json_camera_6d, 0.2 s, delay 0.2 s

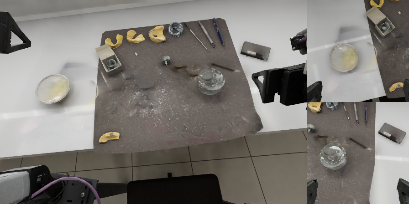R 275 -63 400, -12 -38 92, 98 -18 5, 90. L -303 -123 362, 12 -5 99, 99 9 -12, 90. Camera 556, -7 -41 -91
{"right": {"position": [0.275, -0.063, 0.400], "rotation": [-0.150, -0.909, -0.390, 0.982, -0.183, 0.050], "gripper": 0.090}, "left": {"position": [-0.303, -0.123, 0.362], "rotation": [0.085, -0.995, -0.057, 0.989, 0.091, -0.117], "gripper": 0.090}}

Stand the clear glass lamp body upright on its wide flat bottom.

{"right": {"position": [0.231, -0.074, 0.445], "rotation": [-0.187, -0.812, -0.552, 0.959, -0.272, 0.076], "gripper": 0.090}, "left": {"position": [-0.303, -0.123, 0.362], "rotation": [0.085, -0.995, -0.057, 0.989, 0.091, -0.117], "gripper": 0.090}}
